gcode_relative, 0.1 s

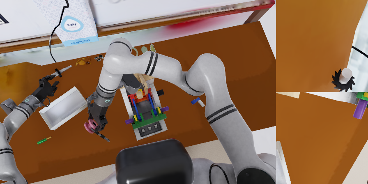R 235 135 224, -34 41 -85, -91 -37 18, 44. L 484 306 64, 70 -47 -53, 64 9 77, 31. Camera 118 7 975, 25 -6 -97, -22 -97 0

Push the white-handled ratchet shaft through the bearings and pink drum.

T1 G91 G1 X0.0 Y0.0 Z0.0 A0.0 B0.0 C0.0 S0.0
T2 G91 G1 X6.1 Y8.3 Z-7.8 A1.5 B0.5 C2.4 S30.6
